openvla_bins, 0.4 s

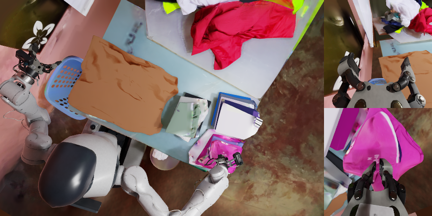R 381 307 1318, 35 -25 90, 38 92 10, 9. L -533 -267 1007, 57 -80 19, 80 59 9, 121. Camera 1419, 2 11 -99

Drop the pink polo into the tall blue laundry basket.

116 123 77 140 149 88 0 128 128 128 128 128 128 255
